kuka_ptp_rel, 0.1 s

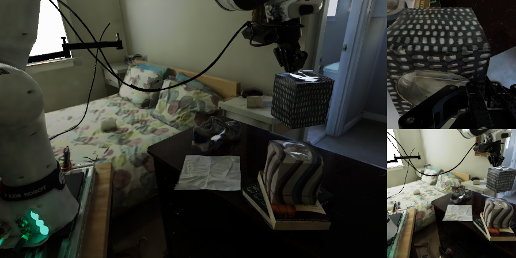R joints 34 22 -32 -98 15 133 -1, 718 76 330, 28 3 -96, 0 100 3, 10. Camera 267 -551 525, 20 88 -44, 97 -25 -6

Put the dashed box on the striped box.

PTP_REL {A1 0.11, A2 -1.05, A3 -0.80, A4 -1.28, A5 -0.86, A6 0.22, A7 1.39}
GRIP(0.0)
